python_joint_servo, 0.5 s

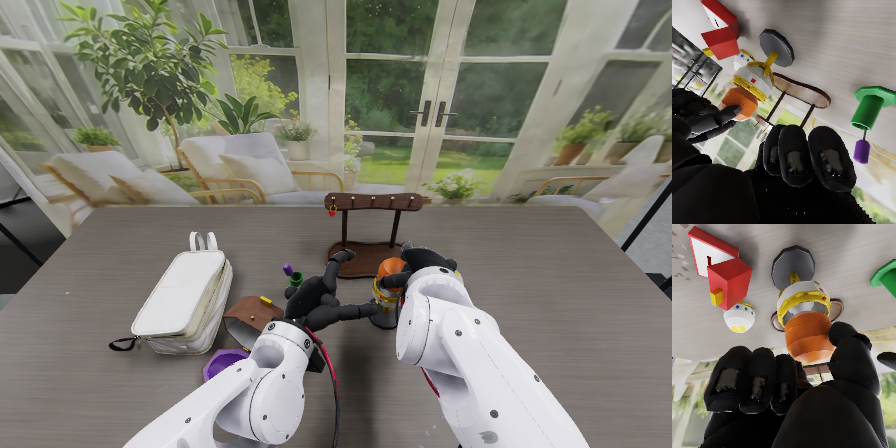R joints -83 -77 64 -103 -79 42 35, 517 -128 149, 37 44 -82, -77 63 -1, 55, tips -34 -113 210, -19 -181 206, -10 -118 108, 4 -115 107, 15 -113 96. L joints 81 -69 -42 -91 32 21 18, 476 -37 141, 25 -89 -38, 97 25 3, 91, tips -64 103 195, -45 215 193, -8 128 111, 4 125 96, 20 119 86. Camera 167 -8 616, 73 1 -68, 2 -100 0
right.servo_j([-1.453, -1.349, 1.112, -1.794, -1.376, 0.726, 0.611])
right.gripper.move(0.055)
right.move_thumb(-0.034, -0.113, 0.210)
right.move_index(-0.019, -0.181, 0.206)
right.move_middle(-0.010, -0.118, 0.108)
right.move_ring(0.004, -0.115, 0.107)
right.move_little(0.015, -0.113, 0.096)
left.servo_j([1.410, -1.203, -0.741, -1.593, 0.559, 0.366, 0.309])
left.gripper.move(0.091)
left.move_thumb(-0.064, 0.103, 0.195)
left.move_index(-0.045, 0.215, 0.193)
left.move_middle(-0.008, 0.128, 0.111)
left.move_ring(0.004, 0.125, 0.096)
left.move_little(0.020, 0.119, 0.086)

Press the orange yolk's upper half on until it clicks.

right.servo_j([-1.490, -1.404, 1.147, -1.745, -1.395, 0.682, 0.552])
right.gripper.move(0.013)
left.gripper.move(0.093)
left.move_thumb(-0.063, 0.103, 0.195)
left.move_index(-0.044, 0.215, 0.193)
